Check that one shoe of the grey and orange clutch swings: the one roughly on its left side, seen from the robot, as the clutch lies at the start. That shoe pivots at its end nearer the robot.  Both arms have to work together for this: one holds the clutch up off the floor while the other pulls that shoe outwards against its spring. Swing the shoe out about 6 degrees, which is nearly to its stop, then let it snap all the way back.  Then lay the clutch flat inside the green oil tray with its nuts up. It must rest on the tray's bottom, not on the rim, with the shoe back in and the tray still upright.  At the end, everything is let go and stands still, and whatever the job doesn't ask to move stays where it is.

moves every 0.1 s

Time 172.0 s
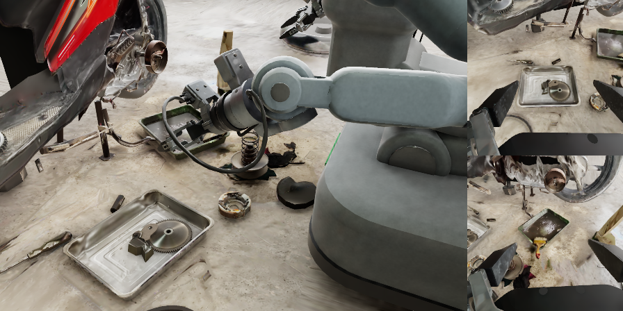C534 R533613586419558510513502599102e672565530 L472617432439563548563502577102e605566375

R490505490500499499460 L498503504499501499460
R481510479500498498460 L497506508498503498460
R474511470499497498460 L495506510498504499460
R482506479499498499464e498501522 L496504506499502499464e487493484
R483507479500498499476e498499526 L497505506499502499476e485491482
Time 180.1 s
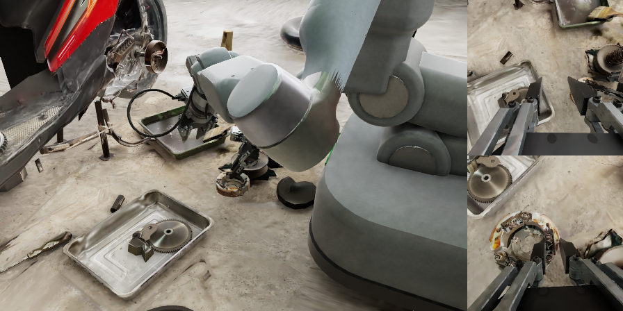C534 R496691503447584495494502600020e600603566 L474650484476585548588499547037e516566363

R486474506499501503490 L503512522
R484470513499503502490 L503516527e486519521
R482469516499503502490 L506517530
R477472519499503503490e486490518 L504516525
R477477522499503502490e483488521 L503516522
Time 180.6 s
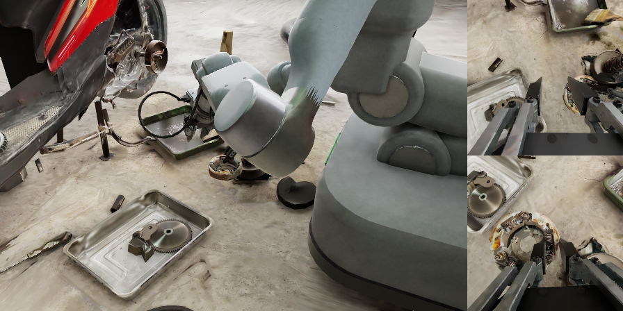C534 R492682509447584496498503600020e597600572 L475656495475584548588499547037e512574372

R477480524500503502490 L503515520
R479484519500503502490 L503511515e486502513
R483488515 L501508509e483495508
R485491513499502502490e486489516 L500506506
R487493513e484487517 L500505504
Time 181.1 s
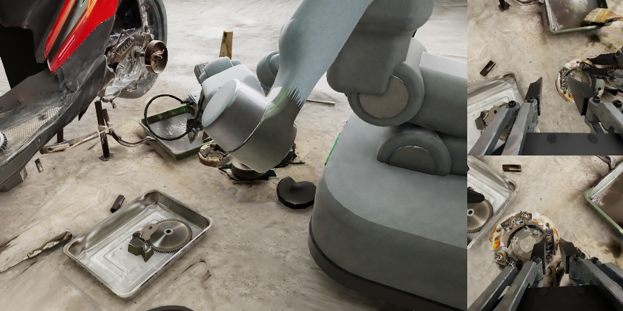C534 R484678521446584499503503600020e592596578 L476662502476585547588499547037e506577378

R488493510 L501503506e488494505
R490493506 L501502505e485491505
R492494503 L499502502
R493494503500501501490e488492509 L500503501
R494494502e487491510 L501503503
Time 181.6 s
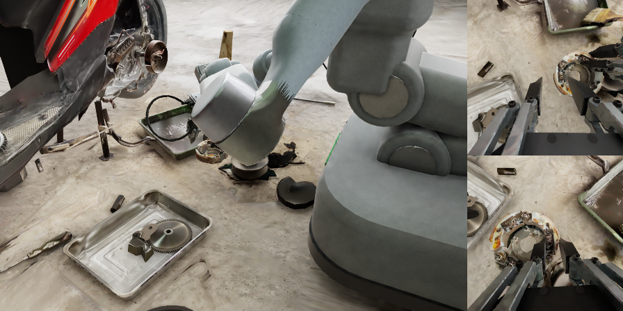C534 R482678524446584500504503600020e588593582 L476663503476585547588499547037e502575380

R493494501 L501504506e486493506
R495495498 L501504507e483490508
R496495498 L500503503
R496495498e494495505
R496494498e494495505
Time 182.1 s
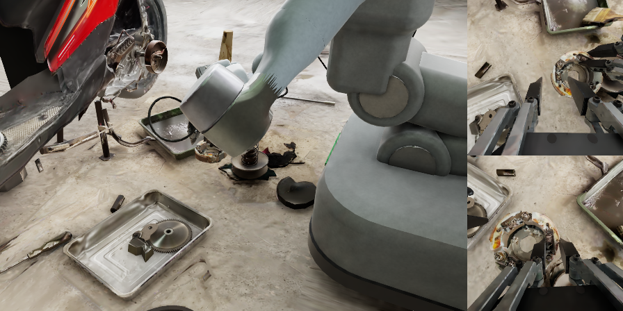C534 R481677524446584500504503600020e586591584 L476664504476585547588499547037e498573382

R496495499
R498497498
R499498498
R500499498
hold
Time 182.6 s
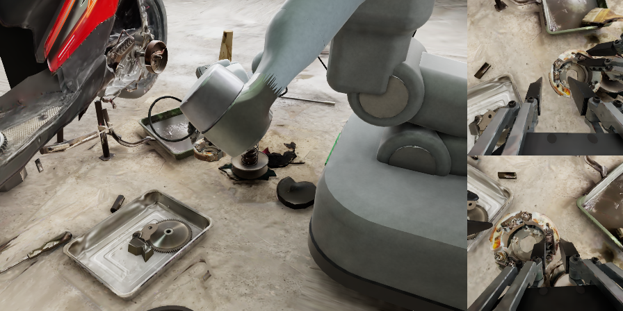C534 R481676524445583500504503600020e585591584 L476664505476585548588499547037e498573382

hold
hold
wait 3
L497509506
L494518511
L496515508
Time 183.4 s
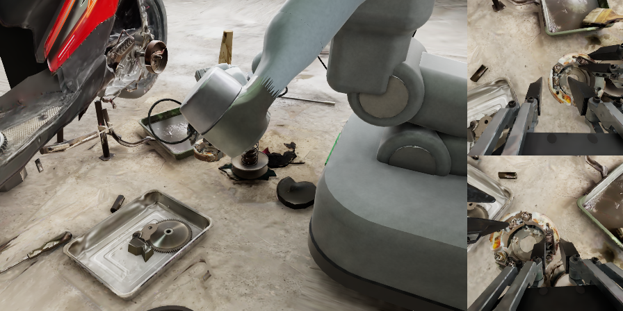C534 R481676524445583500504503600020e585591584 L475668508476584548588499547037e498575385

L497515503e492498508
L498515502e491496507
L499516501
L500513500500500499500
L500510501
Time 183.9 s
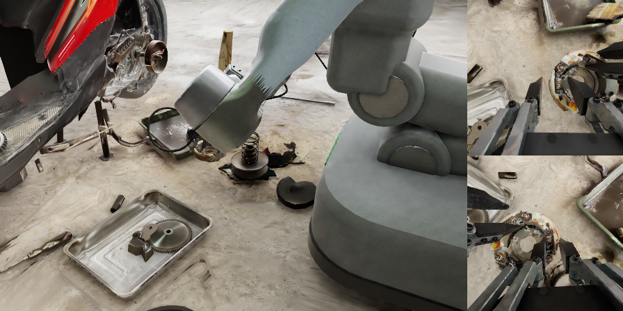C534 R481676524445583500504503600020e585591584 L474674509476584548588499547037e495575388

L500509499
L502508499e494496504
L503506499500501500462e493494503
L501502499500501500462
L500500499500500500474
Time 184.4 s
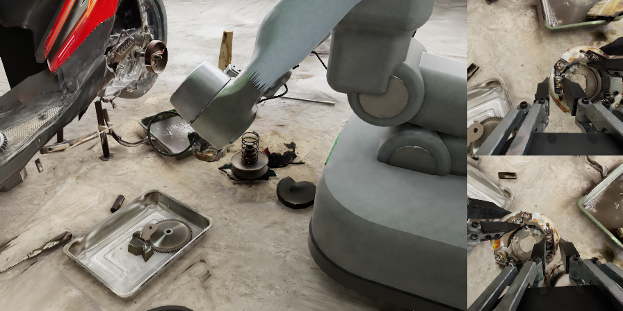C534 R481676524445583500504503600020e585591584 L475677509476584549589499546020e494575390

L499500499500500500480
L499500497500497500480
L499500496500494500480
L499501495500492500490
L499501495500491500490e502503501
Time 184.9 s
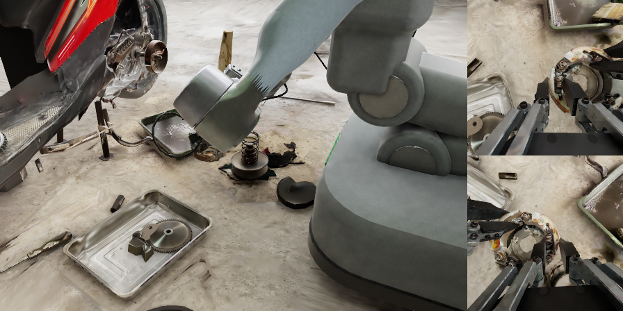C534 R481676524445583500504503600020e585591584 L474676509473584547585498552020e495576389

L499501494499492500490e501502501
L499501495499494500490
L499500496500496500490
L499501497
L499501498
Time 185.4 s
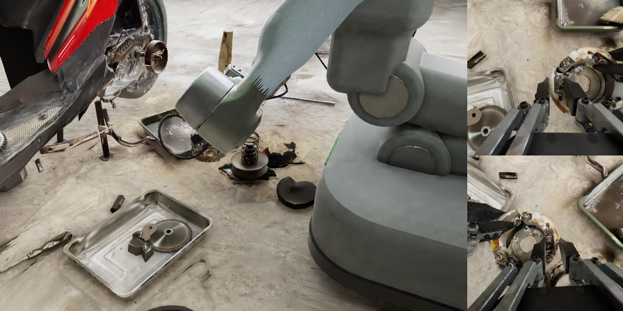C534 R481676523445583500504503600020e585591584 L474677507469584544580498560020e496577390

L499500498
L499500498
L499500498
L499501498
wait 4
L499500499499500500518
L500500499499500500518
L500500499500500500515
Re497497503 L501500501500500500505
Re495496504 L501487499
